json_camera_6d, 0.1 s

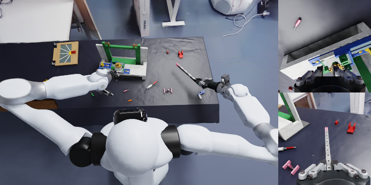R 386 -90 1144, -55 -32 77, 80 -49 36, 12. L -148 -139 1121, 19 -28 94, -88 -47 4, 22. Camera 1167, -1 -34 -94
{"right": {"position": [0.386, -0.090, 1.144], "rotation": [-0.261, -0.812, -0.521, 0.796, -0.487, 0.360], "gripper": 0.012}, "left": {"position": [-0.148, -0.139, 1.121], "rotation": [-0.427, 0.839, 0.336, -0.883, -0.467, 0.044], "gripper": 0.022}}

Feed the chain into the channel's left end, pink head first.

{"right": {"position": [0.360, -0.087, 1.135], "rotation": [-0.303, -0.800, -0.518, 0.761, -0.530, 0.374], "gripper": 0.000}, "left": {"position": [-0.147, -0.140, 1.116], "rotation": [-0.468, 0.831, 0.299, -0.862, -0.505, 0.055], "gripper": 0.023}}
